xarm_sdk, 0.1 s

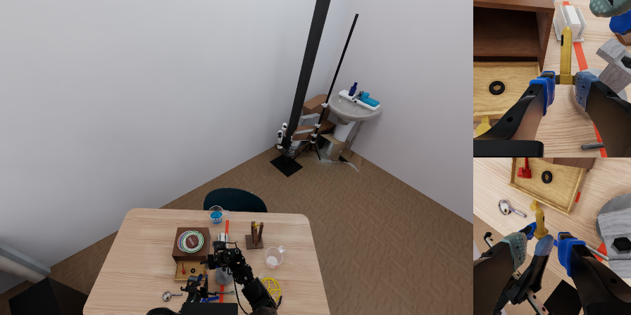R 267 52 161, -2 55 -84, 28 -80 -53, 31. L 234 85 110, 91 -18 -37, -13 -98 17, 20. Camera -54 -70 1204, 71 1 -71, 2 -100 1
right.set_servo_cartesian([267.2, 52.1, 161.4, -147.7, -7.7, 14.3])
right.set_gripper_position(273)
left.set_servo_cartesian([234.1, 85.0, 110.0, 155.5, -66.1, 15.1])
left.set_gripper_position(176)

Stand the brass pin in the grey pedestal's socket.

right.set_servo_cartesian([266.3, 54.5, 162.6, -147.4, -7.9, 15.1])
right.set_gripper_position(267)
left.set_servo_cartesian([233.5, 79.0, 110.1, 153.4, -67.4, 16.1])
left.set_gripper_position(0)
